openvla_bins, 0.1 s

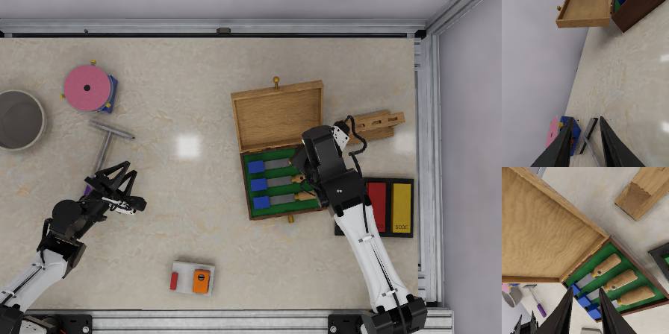R 123 -29 1080, -18 -30 94, 73 60 33, 35. L -291 7 1125, 60 -72 35, 24 58 78, 35. Camera 1230, 1 -5 -100

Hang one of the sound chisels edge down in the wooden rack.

130 132 130 121 125 136 96 137 132 127 118 133 131 101
